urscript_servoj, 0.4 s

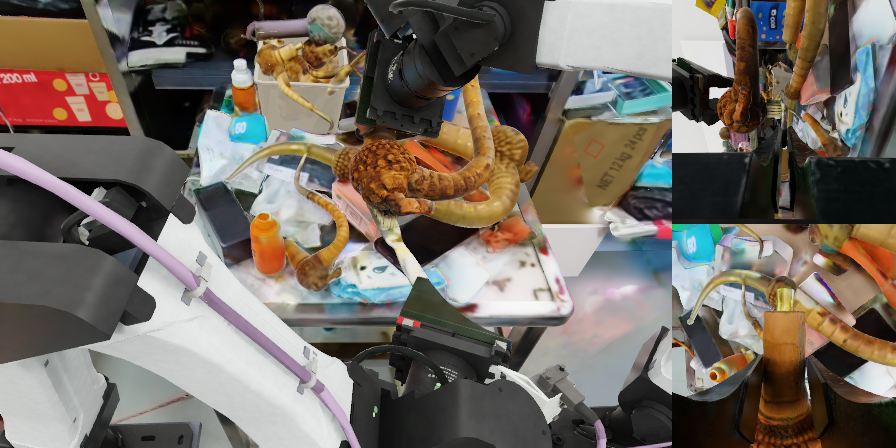R joints 46 89 79 -39 26 44, 318 -33 203, 72 12 -68, -4 -97 -22, 40. L joints -99 104 43 32 -73 59, 118 -63 137, 91 -40 -13, -15 -1 -99, 4. Camera -159 51 550, 67 -4 -74, -4 -100 2
servoj([0.8107, 1.5594, 1.3730, -0.6722, 0.4545, 0.7755]) # right
rq_move(137) # right
servoj([-1.7206, 1.8064, 0.7573, 0.5596, -1.2736, 1.0315]) # left
rq_move(242) # left

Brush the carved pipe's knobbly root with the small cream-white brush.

rq_move(255) # right
servoj([-1.7189, 1.8057, 0.7515, 0.5853, -1.2800, 1.0529]) # left
rq_move(255) # left
